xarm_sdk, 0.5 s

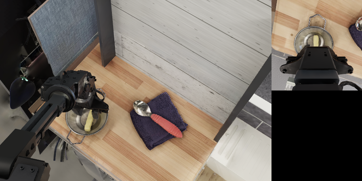R 267 120 60, 1 0 -100, 39 -92 0, 31. Camera 99 -137 762, 35 26 -90, 60 -80 0
arm.set_servo_cartesian([266.6, 119.9, 60.1, 179.8, -0.4, 22.7])
arm.set_gripper_position(471)

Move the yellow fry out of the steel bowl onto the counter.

arm.set_servo_cartesian([262.8, 122.4, 40.5, 180.2, -0.4, 22.4])
arm.set_gripper_position(486)
